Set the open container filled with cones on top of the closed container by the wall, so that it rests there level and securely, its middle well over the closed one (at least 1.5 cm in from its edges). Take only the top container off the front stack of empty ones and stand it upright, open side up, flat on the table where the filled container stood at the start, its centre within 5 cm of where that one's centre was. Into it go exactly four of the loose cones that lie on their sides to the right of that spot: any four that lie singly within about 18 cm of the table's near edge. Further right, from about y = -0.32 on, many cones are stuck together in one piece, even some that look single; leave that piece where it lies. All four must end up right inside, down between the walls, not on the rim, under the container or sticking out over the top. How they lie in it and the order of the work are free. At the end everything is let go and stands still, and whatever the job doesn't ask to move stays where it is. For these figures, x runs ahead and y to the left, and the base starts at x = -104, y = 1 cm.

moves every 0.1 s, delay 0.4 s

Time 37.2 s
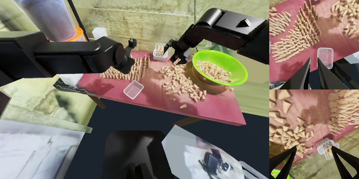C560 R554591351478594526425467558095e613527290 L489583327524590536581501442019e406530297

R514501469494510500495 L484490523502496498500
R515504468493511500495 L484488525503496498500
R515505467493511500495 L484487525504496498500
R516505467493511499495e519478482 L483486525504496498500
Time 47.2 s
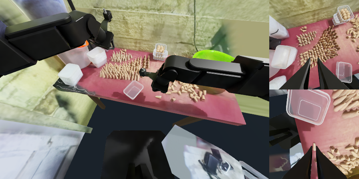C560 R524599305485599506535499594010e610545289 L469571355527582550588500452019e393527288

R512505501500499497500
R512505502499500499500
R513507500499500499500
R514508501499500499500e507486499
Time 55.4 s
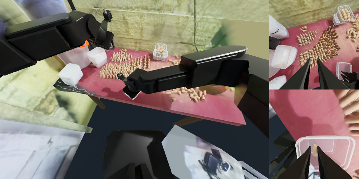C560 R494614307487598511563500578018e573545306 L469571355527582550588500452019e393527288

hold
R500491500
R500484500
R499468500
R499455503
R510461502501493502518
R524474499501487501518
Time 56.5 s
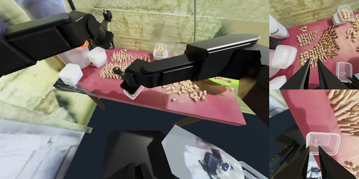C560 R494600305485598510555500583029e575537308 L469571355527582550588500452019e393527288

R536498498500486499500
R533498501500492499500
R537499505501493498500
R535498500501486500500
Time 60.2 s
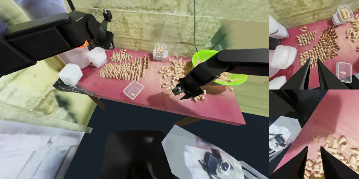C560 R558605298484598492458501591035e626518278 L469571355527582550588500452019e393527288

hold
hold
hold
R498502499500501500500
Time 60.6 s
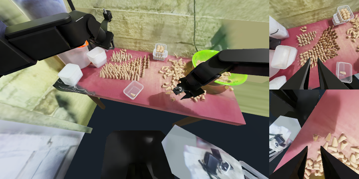C560 R559605298484598493460500591035e626518278 L469571355527582550588500452019e393527288

R496504499500502500500
R494505497499502500500
R493505496499502500500
R494504496
R492505495498500501500
R491506495498501501500
R490506495
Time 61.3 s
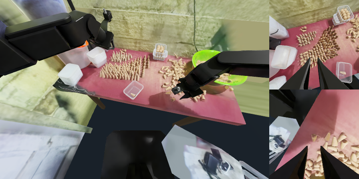C560 R559607299485599495464499593035e626519278 L469571355527582550588500452019e393527288

R490506495498501501500
R490506496499501500500
R492505495
R492505494
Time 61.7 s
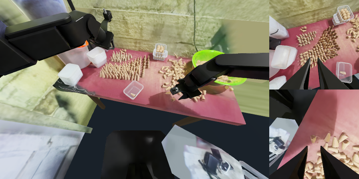C560 R558609299484599495466499594035e626521278 L469571355527582550588500452019e393527288

R494507495
R494509495
R495509497
R496509497
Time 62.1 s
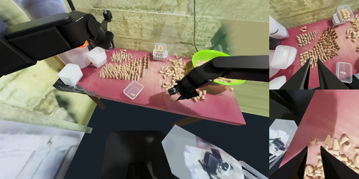C560 R556610299484599496469498595035e625523279 L469571355527582550588500452019e393527288

R497509498
R496508497
R496505498
R496503497
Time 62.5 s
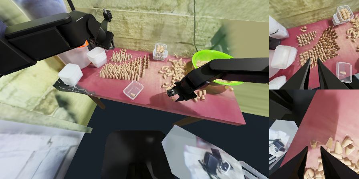C560 R556613298484599495469499595035e624524280 L469571355527582550588500452019e393527288

R496502498499499500495
R496502497499499500495
R496502497499499500492
R496501497499499500492
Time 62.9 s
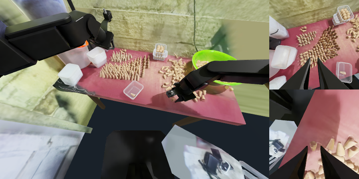C560 R556615298484599495469499595035e624525280 L469571355527582550588500452019e393527288

R496500498499499501492
R498500498499499501492
R499500499500500500492
R500500500500500500492
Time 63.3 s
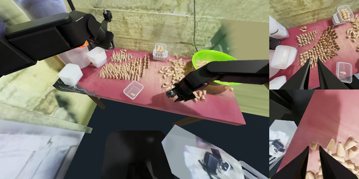C560 R555615298484599495469500595024e624525280 L469571355527582550588500452019e393527288

R499500499500500500494
R500500499500500500495
R500500499500500500495
R499500499499500500506
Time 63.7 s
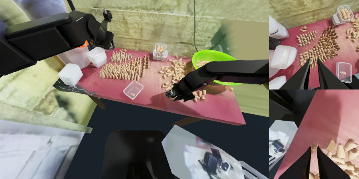C560 R555615298483598495468500595015e623525281 L469571355527582550588500452019e393527288

hold
hold
hold
R500492500
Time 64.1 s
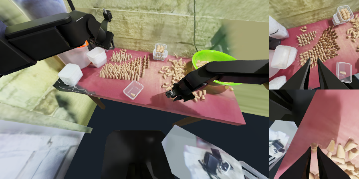C560 R555615298483598495468500595015e623525281 L469571355527582550588500452019e393527288

R500485500
R498470502
R496458505
R485463508503506501500
R478474509503513501500
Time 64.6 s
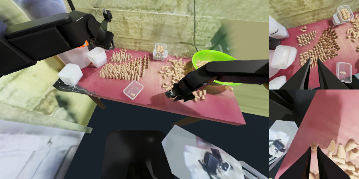C560 R555614297484599493469502595015e623524281 L469571355527582550588500452019e393527288

R469485508501515501500
R461490509501515502500
R472493505501507502500e489510511
R475495502500507502500e490513509
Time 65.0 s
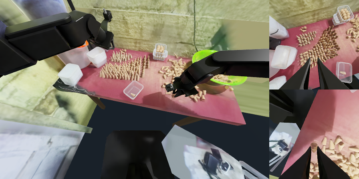C560 R551603300485599496480501598015e622520282 L469571355527582550588500452019e393527288

R470496507500515501500
R475494505500509502500
R470493502500507503500
R470495507500515501500
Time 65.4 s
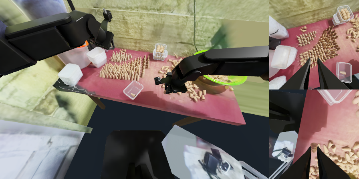C560 R541602303484599500495500600015e617522287 L469571355527582550588500452019e393527288

R475495504500508501500
R470494501500507502500
R471494508500515501500
R476495504500509502500
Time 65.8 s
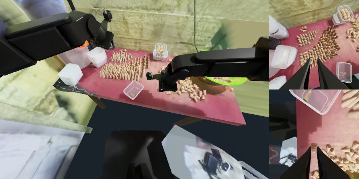C560 R532601307485599503516499599015e612526291 L469571355527582550588500452019e393527288

R470495503500508502500
R472496510500516501500
R476496506500509502500
R472496505500508502500
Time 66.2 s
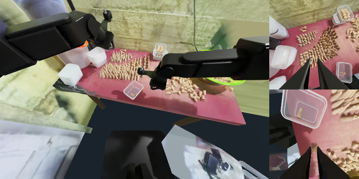C560 R521600309485599506531499595015e604530297 L469571355527582550588500452019e393527288

R473496511500516500500e468501514
R470499511500515501500e464501514
R470501507501510501500
R488511508500507500500
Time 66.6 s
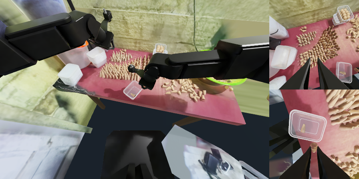C559 R511599313485598509546499589015e592534305 L469570357527582550588500453019e393526289

R496519506
R501520503
R501515502
R499510504
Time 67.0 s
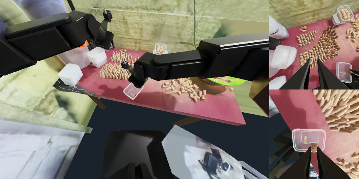C560 R500601314485598512561500579015e582537306 L469571355527582550588500452019e393527288

R500510503
R501509503
R501508503
R500505504
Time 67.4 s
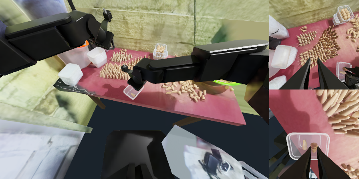C560 R500608314486598510562501579015e581540306 L469571355527582550588500452019e393527288

R500505503
R500505503
R501505503
R501503503
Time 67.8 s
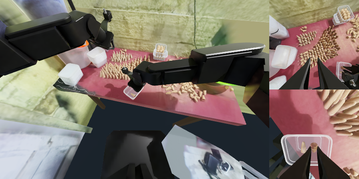C560 R500611314486599510562501579015e580542305 L469571355527582550588500452019e393527288

R500500503
R500499503501500500514
R500499503501500500509
R500499503501500500505
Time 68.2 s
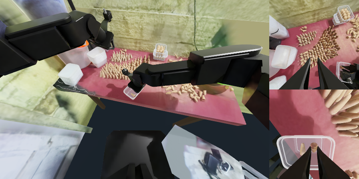C560 R500613313486599510562501579015e580543305 L469571355527582550588500452019e393527288

R500499503
R500499502
R500499502
hold
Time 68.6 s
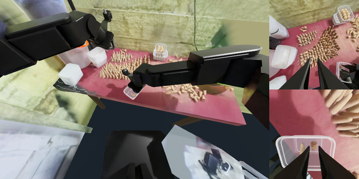C560 R500613314486599510562501579025e580543305 L469571355527582550588500452019e393527288

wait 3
R500491501
R500484501
R500469500
R499457500
R512462498501494502505
R527473496500488501505
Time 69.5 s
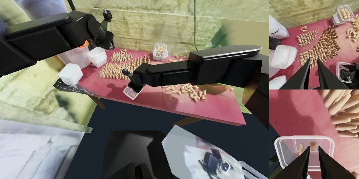C560 R501613314487599510562500578024e580542305 L469571355527582550588500452019e393527288

R529488497499494500500
R533495501500495500500
R534499495499488500500e534483487
R535498496499490499500e532482487
